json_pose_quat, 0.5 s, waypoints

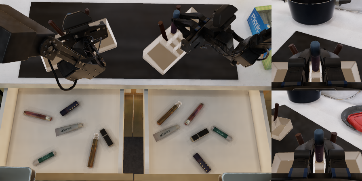R 513 -132 106, 67 71 -22, 72 -69 0, 17. L 492 169 111, 87 39 -30, 41 -91 -1, 18. Camera -13 -8 810, 39 -1 -92, 1 -100 2
{"right": {"position": [0.513, -0.132, 0.106], "rotation": [0.247, -0.717, -0.306, -0.575], "gripper": 0.017}, "left": {"position": [0.492, 0.169, 0.111], "rotation": [0.128, -0.790, -0.164, -0.577], "gripper": 0.018}}

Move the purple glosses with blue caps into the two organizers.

{"right": {"position": [0.513, -0.131, 0.087], "rotation": [0.246, -0.717, -0.307, -0.575], "gripper": 0.004}, "left": {"position": [0.492, 0.169, 0.093], "rotation": [0.127, -0.789, -0.166, -0.578], "gripper": 0.005}}
